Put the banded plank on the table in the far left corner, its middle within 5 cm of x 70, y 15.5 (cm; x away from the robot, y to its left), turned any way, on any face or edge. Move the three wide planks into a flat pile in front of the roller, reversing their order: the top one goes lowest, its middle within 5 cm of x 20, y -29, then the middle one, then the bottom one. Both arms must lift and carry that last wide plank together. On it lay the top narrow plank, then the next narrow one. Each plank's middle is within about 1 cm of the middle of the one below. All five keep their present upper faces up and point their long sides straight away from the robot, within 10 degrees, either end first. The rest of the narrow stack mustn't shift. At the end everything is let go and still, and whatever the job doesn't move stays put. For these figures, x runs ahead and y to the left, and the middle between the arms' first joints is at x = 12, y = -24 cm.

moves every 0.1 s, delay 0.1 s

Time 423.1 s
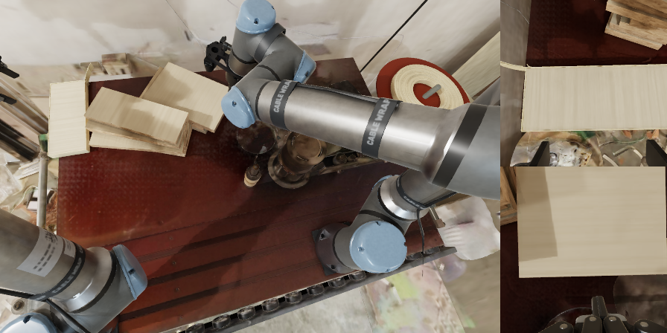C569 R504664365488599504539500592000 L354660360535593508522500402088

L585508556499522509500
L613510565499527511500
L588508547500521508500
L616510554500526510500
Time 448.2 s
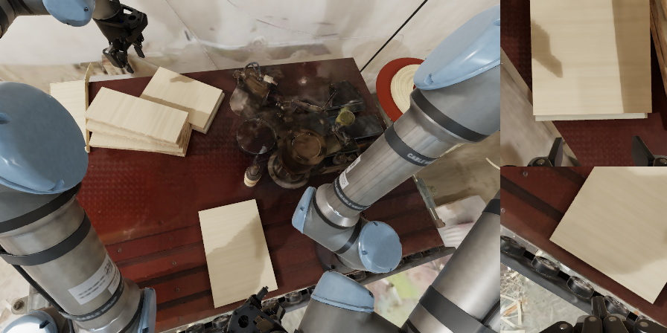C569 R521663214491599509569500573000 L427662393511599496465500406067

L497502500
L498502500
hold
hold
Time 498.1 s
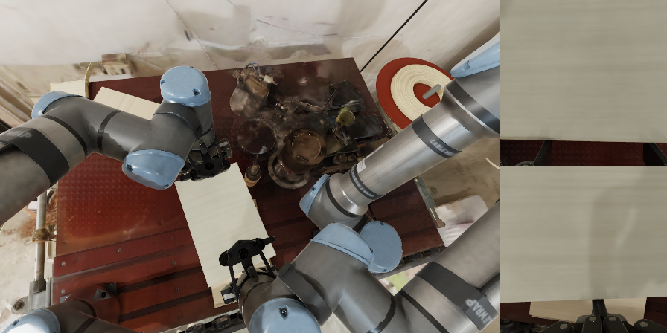C569 R515658237495599511592500538000 L488662304504599488408500462084

R503511482501505500500 L515511475499505500500
R503511482501504500500 L514511476499505500500
R503512483501504500500 L514511476499505500500
R503513483501504500500 L515512477499505500500
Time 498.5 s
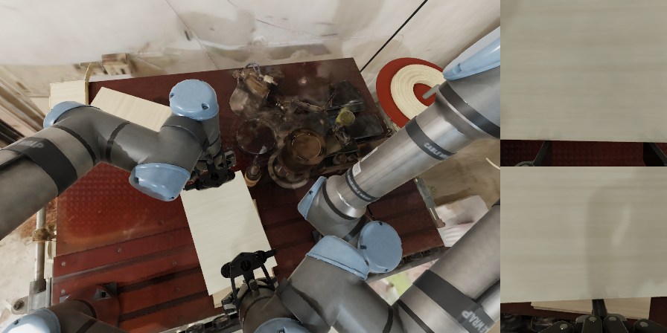C569 R516660231496599511594500534000 L491664299504599488406500465084

R504514484502504500500 L515513477499504500500
R504514484502504500500 L515514477499504500500
R504514485502504500500 L514515477499504500500
R504514486501504500500 L514515478498504500500
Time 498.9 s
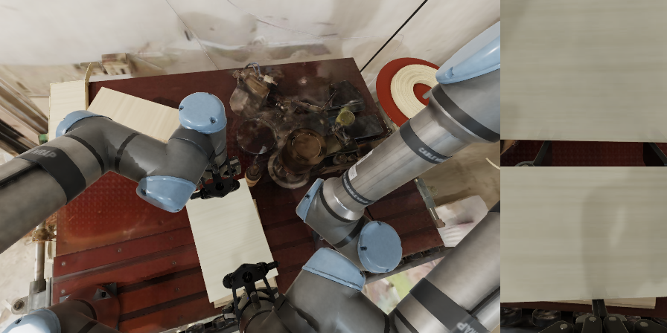C569 R517663226496599511595500531000 L494667295503599489405500468084

R503511490501503500500 L511512482498503500500
R503511492501503500500 L510512483498503500500
R503511494501503500500 L510512485498503500500
R503512494501503500500 L510512485499503500500
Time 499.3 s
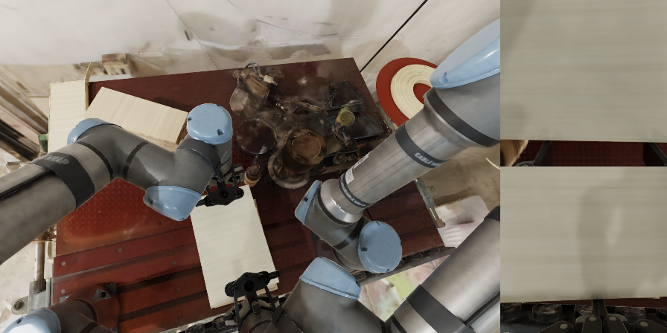C569 R518666223497599511596500529000 L497669292503599488404499471084

R503512495502503500500 L510512486499503500500
R503512496 L509512486
R503511497 L508511487
R503510498 L507510488498502500500
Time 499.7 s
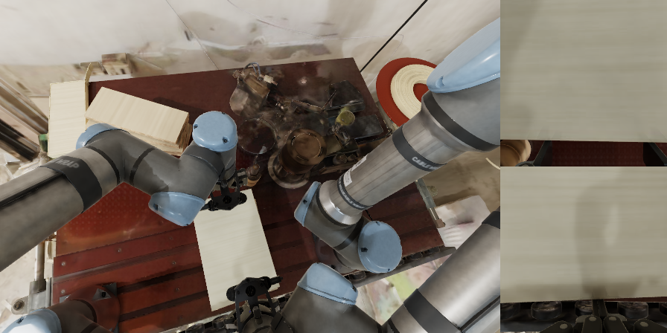C569 R518668220497599512596500527000 L499672290503599488404500473084

R503509499501501501500 L507510489
R502509500 L506509489
R502508500501502500500 L506509490
R502508501 L505509491
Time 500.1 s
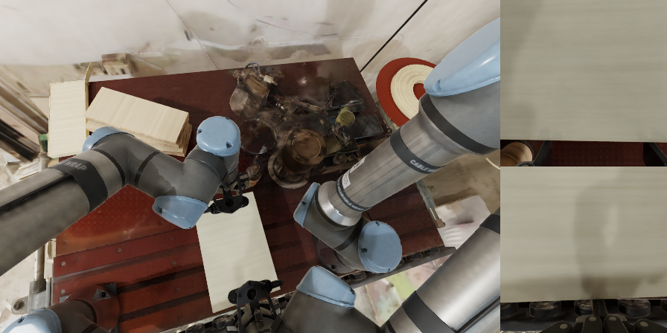C569 R519670219497599512597500526000 L500673289503599488404499474084

R502508502 L505508491499501500500
R502507502 L505508492
R502507502 L504507492
R501506503 L504507492
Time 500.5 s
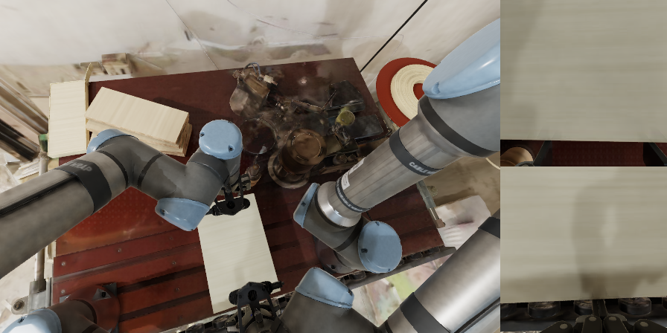C569 R519672218497599512597500525000 L501675288503599488403499474084

R501506503 L504506492498501500500
R501505503 L503506492
R501505503 L503506492
R501505503 L504506492
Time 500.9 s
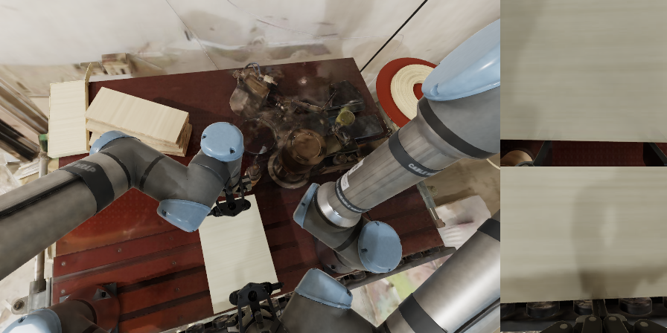C569 R520673217498599511597500525000 L502676288502599488403499475084

R501505503 L504505493
R501505503 L503505493499501499500
R501505504502501501500 L503505493
R501505504 L503506493
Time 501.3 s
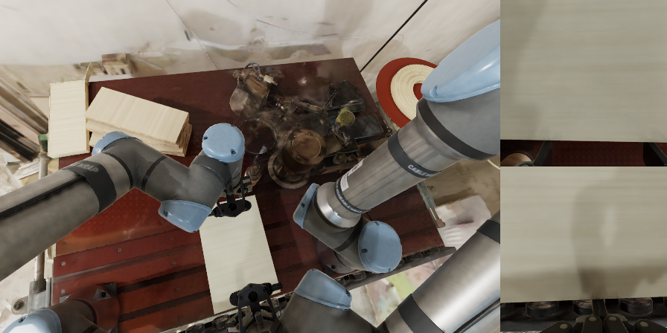C569 R520673217498599512597500525000 L502677287502599488403499475084

R501505504 L503506493
R501505504 L503506493
R501505504 L503505493
R501504504 L502504494
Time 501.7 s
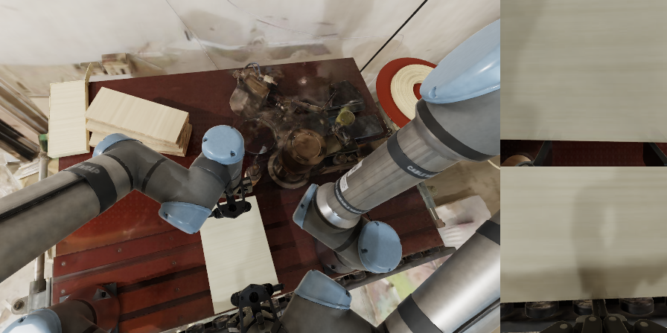C569 R520674217497599512597500524000 L502677287503599488403500475084

R500503505 L502503494
R500502505 L502503494
R500502505 L501503494
R500502505 L501502494
R500502505 L501502494
R500502505 L501502494
R500502505 L501502494
R500502505 L501502494
R500502505 L501502494
R500501505 L501502494
R500501505 L501502494
R500506505502500498500 L501506494499501498500
R500511505502500496500 L501509494499501496500
R500514505502500495500 L501512494499501495500
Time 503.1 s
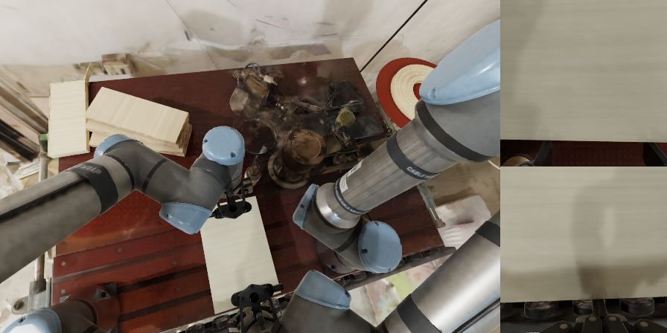C569 R520675217497599512597500524000 L503678287503599489403501475084

R500516506503500494500 L501513494500501495500
R501514506502501495500 L501512494499501496500
R501511506502501497500 L500511494
R501508505 L500509494
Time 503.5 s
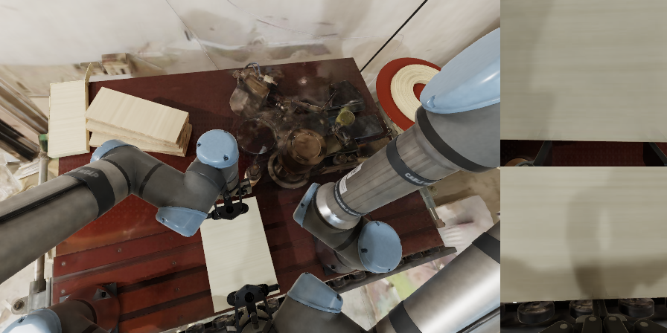C569 R520678217502599513597495524000 L503680287507599490403505476084

R501506505 L500507493
R501504501 L499504499499500500500
R501502496501500500500 L498502504500500500500
R502500495 L498500506
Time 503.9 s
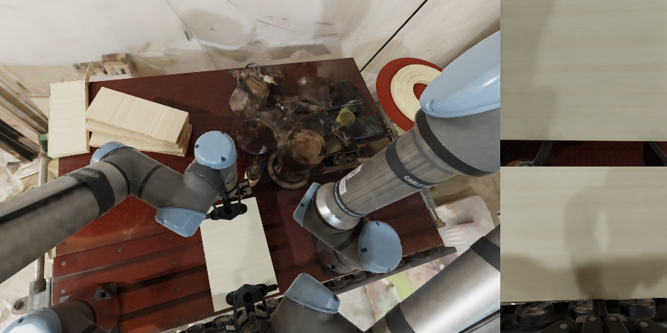C569 R520679217502599513597495523000 L503682287508599489403506476084

R502497494500499501500 L498498507500499501500
R501491494499499504500 L498492507500499504500
R501485496498499506500 L498487505499500506500
R501481498498492506500 L499482503499500506500
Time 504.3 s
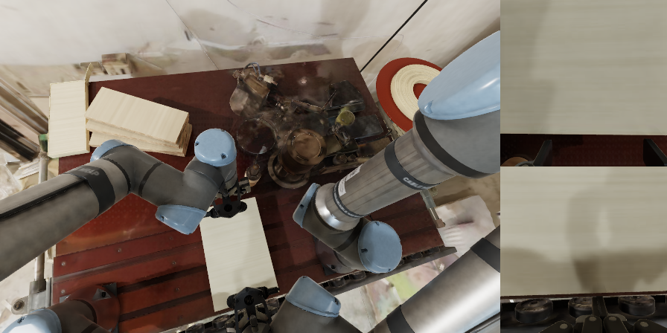C569 R520679215501599513597495524000 L502681288507599489403505476084

R501479499499485504500 L499479501499500505500
R501477500499478502500 L500477501
R501477500500474501500 L500476501
R500476499500471501500 L500475501
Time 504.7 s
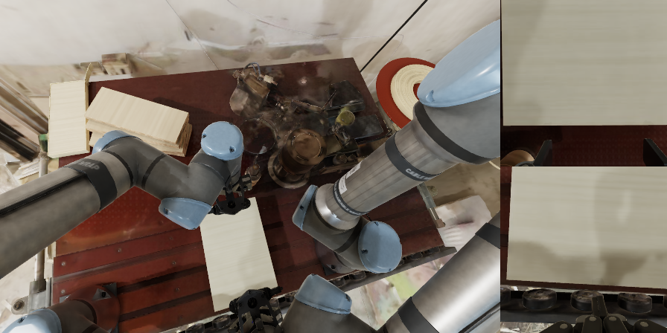C569 R521674215496599512594499534000 L502677289503599488403500476084

R500476499500470501500 L500475501
R500475499500469500500 L500475501
R500475499500469500500 L500475501
R500481499500476500500 L500481501
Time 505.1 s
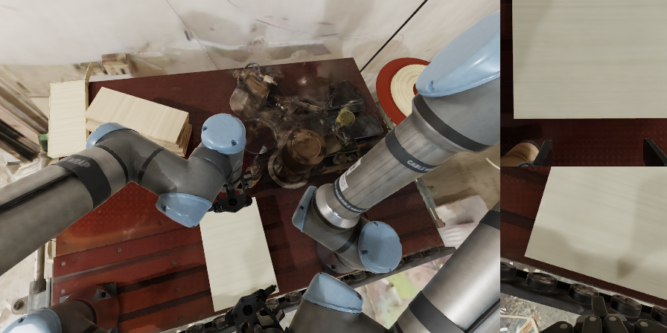C569 R521668214493599510583500556000 L502671289502599488403500476084

R500487500500484500500 L500487501
R500493500500491500500 L500492500
R500496500500495500500 L500496500
L500498500
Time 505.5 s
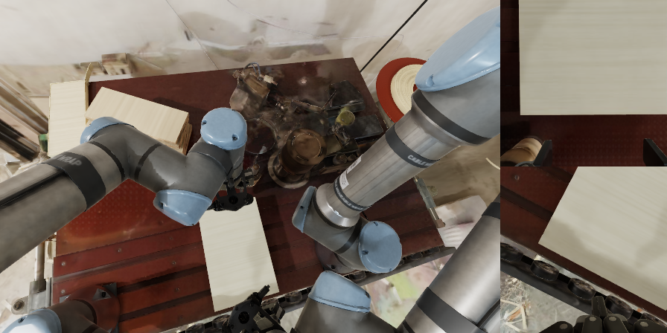C569 R520664214492599509573500568000 L502667289502599488403499476084

hold
hold
hold
hold
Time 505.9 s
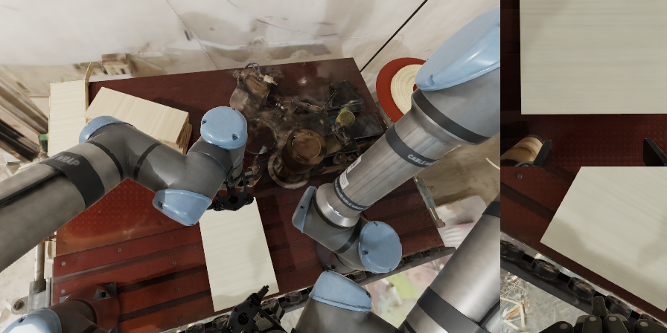C569 R520664214492599509572500570000 L502666290502599488403499476084

hold
L496500507500498500500
L485497527500492500500
L467492556500484500500
L442486589500474500500
L412481617500464500500
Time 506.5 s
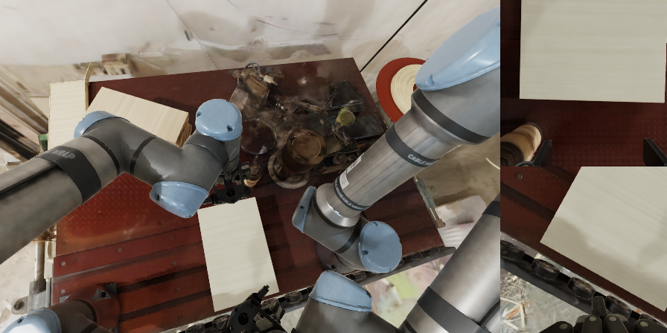C569 R520664214492599509572500569000 L499666295503599489405500470084

L423484598500469499500
L396481609500464499500
L419486578499473499500
L389483589499467500500
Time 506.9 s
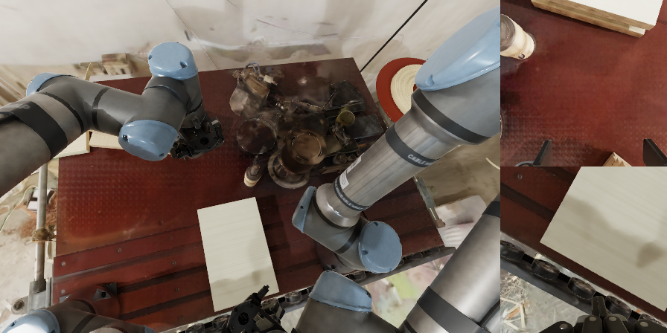C569 R520664214492599509572500569000 L479661321506599490416500445084

L413487565499474500500
L380484575500467500500
L406487555500475500500
L375485560500469500500
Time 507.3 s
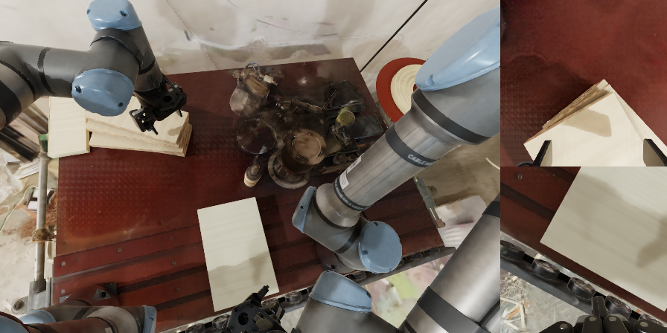C569 R520664214492599509572500569000 L455658339509599492432500426084

L403488543500476500500
L379486543500471500500
L368486537500470500500
L392489527500476500500
